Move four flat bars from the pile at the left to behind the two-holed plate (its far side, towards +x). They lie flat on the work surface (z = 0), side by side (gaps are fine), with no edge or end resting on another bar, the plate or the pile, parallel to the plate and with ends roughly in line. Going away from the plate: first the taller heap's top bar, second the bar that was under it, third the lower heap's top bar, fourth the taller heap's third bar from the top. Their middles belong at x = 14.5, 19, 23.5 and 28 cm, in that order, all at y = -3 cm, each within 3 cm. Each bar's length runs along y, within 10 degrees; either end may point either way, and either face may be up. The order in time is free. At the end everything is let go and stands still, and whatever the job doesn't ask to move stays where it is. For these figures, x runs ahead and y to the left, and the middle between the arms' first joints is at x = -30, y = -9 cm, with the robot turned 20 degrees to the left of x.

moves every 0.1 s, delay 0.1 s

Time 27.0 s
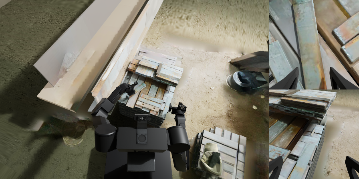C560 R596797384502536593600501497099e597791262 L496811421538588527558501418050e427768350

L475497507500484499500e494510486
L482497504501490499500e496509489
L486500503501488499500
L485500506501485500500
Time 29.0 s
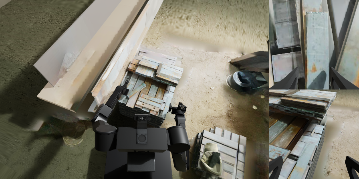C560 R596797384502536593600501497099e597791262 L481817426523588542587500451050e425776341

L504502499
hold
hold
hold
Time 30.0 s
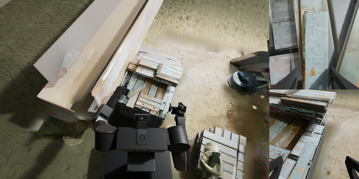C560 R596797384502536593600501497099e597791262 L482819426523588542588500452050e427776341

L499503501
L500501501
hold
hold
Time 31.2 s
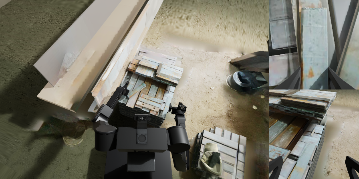C560 R596797384502536593600501497099e597791262 L482821426524588541588499452042e427777341

L498498500500500500487
L498494500
L498489501
L498484502
L499481502
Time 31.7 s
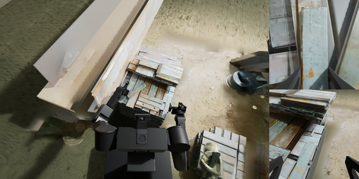C560 R596797384502536593600501497099e597791262 L482820424522589539587500451042e427777340

L501480503
L502479505504500499490
L502481506504500498490
L501484506503500498490
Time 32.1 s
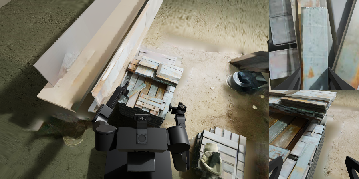C560 R596797384502536593600501497099e597791262 L482818423522590538587500450042e426776340

L500487506503500499490
L500487507503500499490
L500486507503500499490
L500486507503499499490
L501487507503500499490
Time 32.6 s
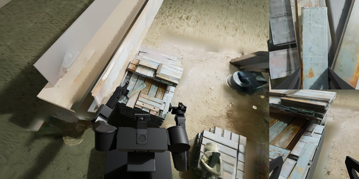C560 R596797384502536593600501497099e597791262 L482818423522590538587500450042e426776340

L501490506
L500494504
L499498501
hold
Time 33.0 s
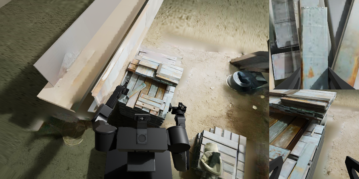C560 R596797384502536593600501497099e597791262 L482815425523589540587500451042e425775341

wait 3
L502491504500501500490
L503482508500502500490
L509477508502509501490
L515479503503516502490
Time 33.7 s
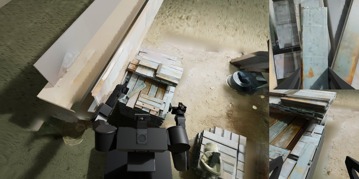C560 R596797384502536593600501497099e597791262 L482811426524589539585500448042e425774343

L522490498503518504490
L527499496502518504490
L533503496501518503490
L536504498501516503490
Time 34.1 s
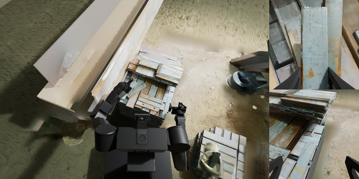C560 R596797384502536593600501497099e597791262 L492806426531588536567507426042e426769349

L532503498500512502490
L533503497500512502490
L533505498501514502490
L529505498501511502490
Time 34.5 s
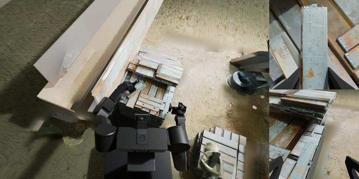C560 R596797384502536593600501497099e597791262 L504805425537588532551509415042e432766354

L532504498501512502490
L535504497501515502490
L528504499501511503490
L531502498502512502490
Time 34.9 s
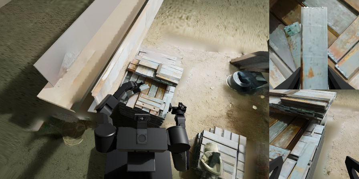C560 R596797384502536593600501497099e597791262 L517804424541587527536512407042e438763360

L534505497502515502490
L529505498501511502490
L531503498501511502490
L533504498502514503490
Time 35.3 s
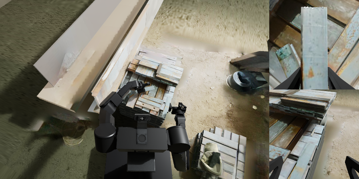C560 R596797384502536593600501497099e597791262 L528804423545586523518516403042e446759365

L527505499501511503490
L531504497501512501490
L532507497502515502490
L525508497501510503490
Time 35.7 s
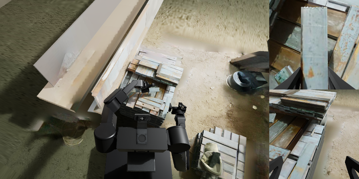C560 R596797384502536593600501497099e597791262 L540805422549586517498520402042e456753370

L524509497501511502490
L523514496502515501490
L515513499501509503490
L508515496500507503490
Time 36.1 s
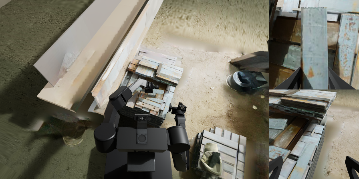C560 R596797384502536593600501497099e597791262 L549807421551585511482524405042e465747373

L505517494501508502490
L505518494501507503490
L506515494501507502490
L506511496500505502490
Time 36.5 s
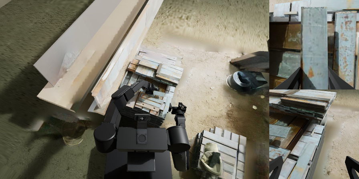C560 R596797384502536593600501497099e597791262 L551812419553584507471526408042e470745374

L503509498500503502490
L501510499501503502490
L500511499501503502490
L501510499500502502490
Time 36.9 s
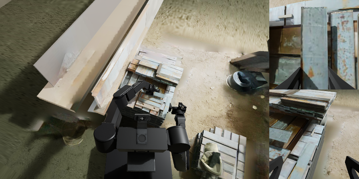C560 R596797384502536593600501497099e597791262 L552815418553585505467526409042e473743374

L502508499
L502506500
L501505500
L501504500
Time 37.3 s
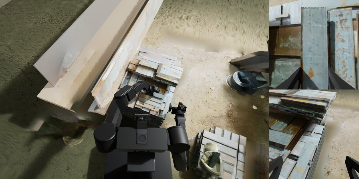C560 R596797384502536593600501497099e597791262 L552816418553585504466525409042e474743374

L501503500
L501503500
L501503500
L501503500
hold
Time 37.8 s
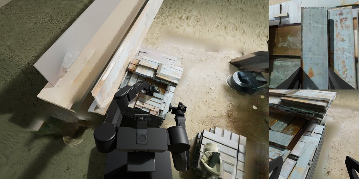C560 R596797384502536593600501497099e597791262 L552817418552585504465525410042e475743374

hold
hold
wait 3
L501504500
L501508500
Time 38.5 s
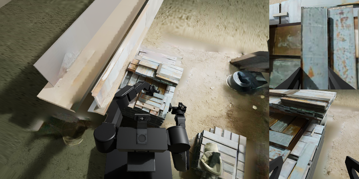C560 R596797384502536593600501497099e597791262 L552817418552585504466526410042e476743374

L500509499
L499508499
L499507499
L499507498
